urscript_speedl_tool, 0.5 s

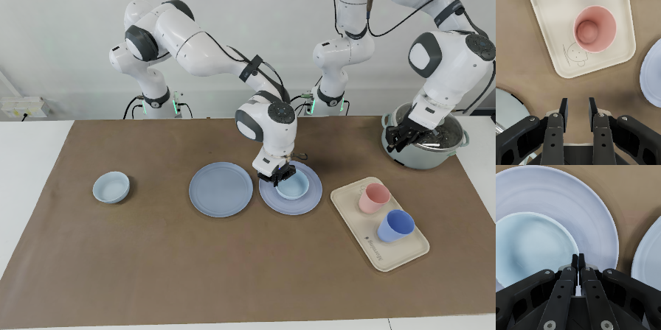R 106 840 506, 5 100 0, -99 5 -10, 4. L 459 673 534, -9 100 -1, -99 -9 -10, 27. Camera 892, 1 82 57, 100 -1 0

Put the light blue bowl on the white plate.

speedl(in_tool([-0.001, 0.001, -0.012, 0.00, 0.00, 0.00]), a=5) # right
rq_move(173) # right
speedl(in_tool([0.000, 0.000, 0.000, 0.00, 0.00, 0.00]), a=5) # left
rq_move(173) # left
